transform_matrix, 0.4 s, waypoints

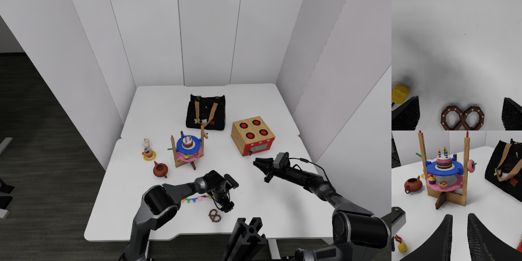R 349 -176 245, 58 78 -24, 80 -60 -1, 15. L 245 -28 69, 1 -19 -98, -82 -56 10, 78. Camera -129 78 961, 68 1 -73, 0 -100 -2
right matrix: 0.147 0.801 0.581 0.349 0.184 -0.599 0.779 -0.176 0.972 -0.007 -0.236 0.245; gripper: 0.015
left matrix: 0.573 -0.820 0.010 0.245 -0.804 -0.564 -0.188 -0.028 0.160 0.099 -0.982 0.069; gripper: 0.078

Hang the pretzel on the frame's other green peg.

right matrix: 0.145 0.801 0.581 0.350 0.185 -0.599 0.779 -0.176 0.972 -0.005 -0.235 0.245; gripper: 0.014
left matrix: 0.513 -0.855 -0.075 0.209 -0.847 -0.519 0.119 0.003 -0.141 0.003 -0.990 0.065; gripper: 0.079
